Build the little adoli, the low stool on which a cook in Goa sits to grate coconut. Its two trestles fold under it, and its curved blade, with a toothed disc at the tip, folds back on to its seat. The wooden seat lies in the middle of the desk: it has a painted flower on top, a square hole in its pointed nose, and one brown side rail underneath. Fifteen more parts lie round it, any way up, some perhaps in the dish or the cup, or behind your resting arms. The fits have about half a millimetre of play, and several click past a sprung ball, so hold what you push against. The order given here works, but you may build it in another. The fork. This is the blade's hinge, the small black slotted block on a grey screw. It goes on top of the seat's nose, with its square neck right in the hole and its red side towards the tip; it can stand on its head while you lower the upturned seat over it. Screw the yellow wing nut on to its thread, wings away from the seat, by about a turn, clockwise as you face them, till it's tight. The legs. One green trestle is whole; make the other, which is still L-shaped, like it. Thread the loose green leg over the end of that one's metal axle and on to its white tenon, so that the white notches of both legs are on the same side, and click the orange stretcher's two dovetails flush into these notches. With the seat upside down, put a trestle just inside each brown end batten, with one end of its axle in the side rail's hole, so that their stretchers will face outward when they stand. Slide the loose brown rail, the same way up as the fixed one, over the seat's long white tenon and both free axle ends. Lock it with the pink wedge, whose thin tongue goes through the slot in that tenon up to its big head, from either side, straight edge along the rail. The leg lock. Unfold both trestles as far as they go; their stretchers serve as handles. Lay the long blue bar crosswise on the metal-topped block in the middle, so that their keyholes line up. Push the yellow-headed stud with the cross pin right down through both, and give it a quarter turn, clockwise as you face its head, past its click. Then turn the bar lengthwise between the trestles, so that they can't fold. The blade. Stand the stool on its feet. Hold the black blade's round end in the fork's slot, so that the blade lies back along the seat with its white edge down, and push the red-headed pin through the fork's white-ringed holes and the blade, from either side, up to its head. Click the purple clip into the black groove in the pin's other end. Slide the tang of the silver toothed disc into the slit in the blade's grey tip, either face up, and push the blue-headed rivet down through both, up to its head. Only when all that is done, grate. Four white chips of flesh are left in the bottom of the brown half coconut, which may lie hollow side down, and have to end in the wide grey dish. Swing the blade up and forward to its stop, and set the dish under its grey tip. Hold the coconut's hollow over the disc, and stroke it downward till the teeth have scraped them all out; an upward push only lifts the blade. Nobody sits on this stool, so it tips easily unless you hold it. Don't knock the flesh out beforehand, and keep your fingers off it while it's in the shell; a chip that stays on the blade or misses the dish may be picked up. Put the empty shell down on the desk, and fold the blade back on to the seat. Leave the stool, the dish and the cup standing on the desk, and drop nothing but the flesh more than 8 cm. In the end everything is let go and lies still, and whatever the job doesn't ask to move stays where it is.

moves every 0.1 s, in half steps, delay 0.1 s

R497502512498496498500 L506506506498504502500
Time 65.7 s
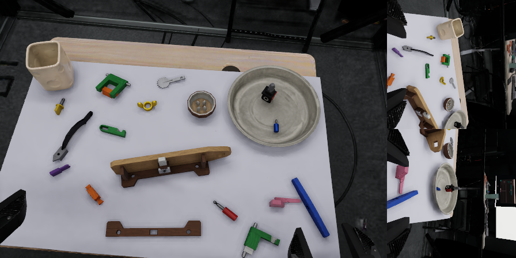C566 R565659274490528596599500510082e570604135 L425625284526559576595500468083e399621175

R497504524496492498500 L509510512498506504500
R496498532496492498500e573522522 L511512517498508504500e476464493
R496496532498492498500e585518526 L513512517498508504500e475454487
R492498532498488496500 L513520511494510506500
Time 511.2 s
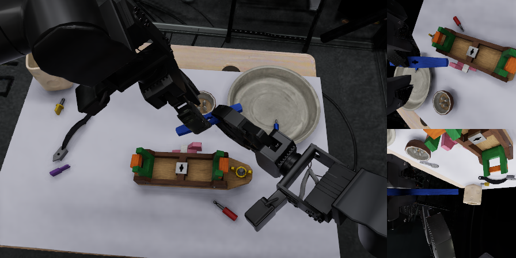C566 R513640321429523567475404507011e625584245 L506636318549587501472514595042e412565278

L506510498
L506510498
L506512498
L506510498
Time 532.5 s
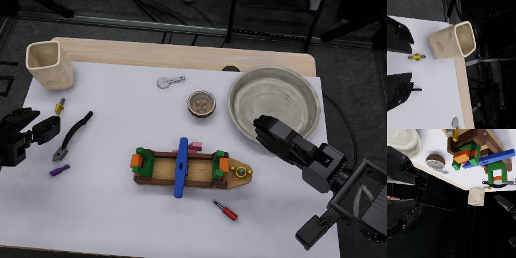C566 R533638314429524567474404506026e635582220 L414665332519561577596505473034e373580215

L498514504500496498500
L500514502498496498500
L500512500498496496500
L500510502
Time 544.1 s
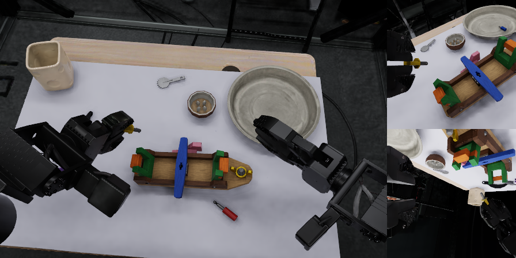C566 R533638314429524567474404506026e635582220 L467648316530577556446562444007e377587235

L525504485503520516494
L525502487503520516494
L525504487503520516494
L525504487503520518494
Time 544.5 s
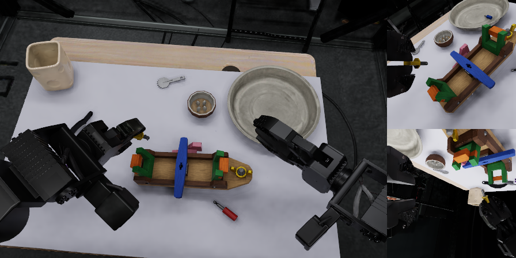C566 R533638314429524567474404506026e635582220 L472648313529579554431556454007e379590239

L523504487503518516494
L525504489503520516494
L525508487503520518494
L525506489503520516494
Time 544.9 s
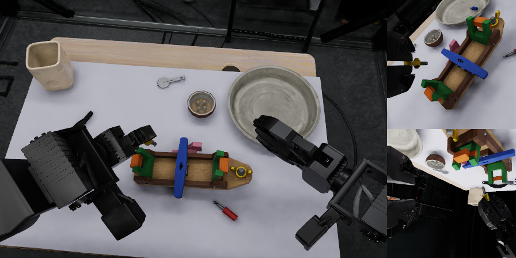C566 R533638314429524567474404506026e635582220 L477648310526581552419548466007e381592245

L525508487503520516494
L523508489503520518494
L525508487503520516494
L523506489503518516494e521520525
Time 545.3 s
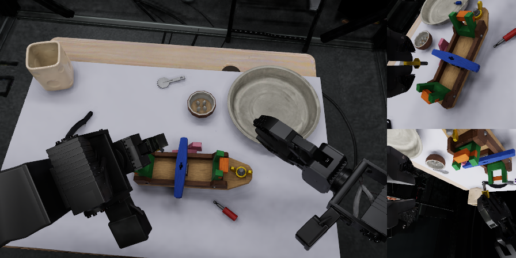C566 R533638314429524567474404506026e635582220 L482649308524583550410538479007e385594251

L523508487503520518494e525522527
L527506487503520516494
L514504493502510508494
L512502495502510508494
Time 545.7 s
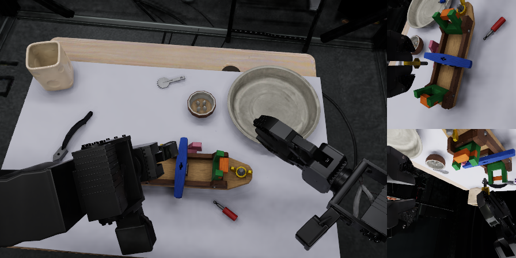C566 R533638314429524567474404506026e635582220 L486650305521584549404528492007e389597256

L512504493503512512494
L518504491503514512494
L516506491501514512494
L508504496502508508494
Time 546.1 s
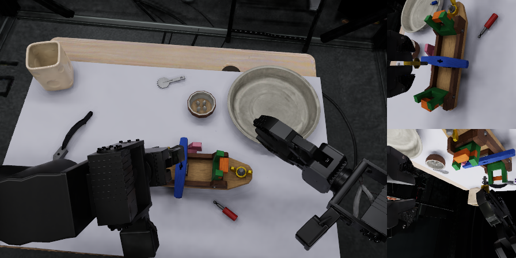C566 R533638314429524567474404506026e635582220 L489650304519585549402521500007e392598260

L506506496502506506494
L506510496500506506494
L508512494500508506494
L506510496502506506494
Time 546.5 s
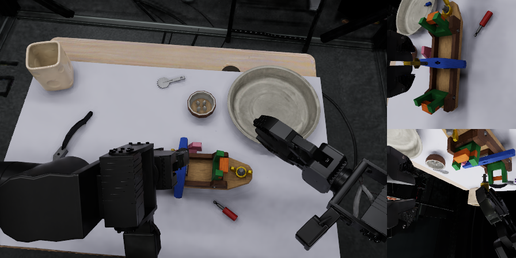C566 R533638314429524567474404506026e635582220 L491651303518585549402518506007e395598262

L504510496502506506494
L504508496500504504494
L500508498
L500510500
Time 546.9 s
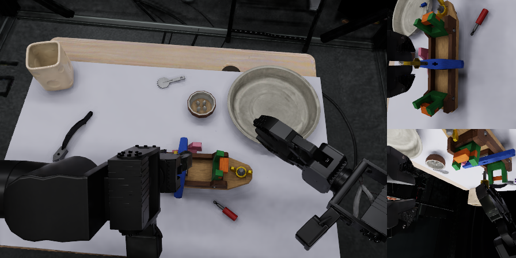C566 R533638314429524567474404506026e635582220 L493652302517585549402515509007e396599264

L500512500
L500514498
L500514498
L500512498
